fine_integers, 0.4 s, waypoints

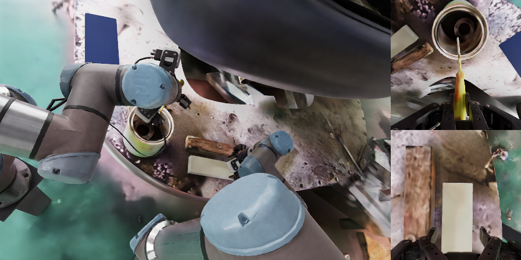R 445 -332 66, 0 0 -100, -92 -40 0, 81. L 421 31 313, 68 -9 -73, 14 99 0, 23. Camera -5 -4 847, 54 -13 -83, 41 -82 39
44488,-33167,6635,-26257,17237,-28,8115,42093,3072,31308,1628,23856,-633,2299

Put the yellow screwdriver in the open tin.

44492,-33168,6627,-26260,17234,-35,8116,42733,3034,21046,1748,25716,-515,1
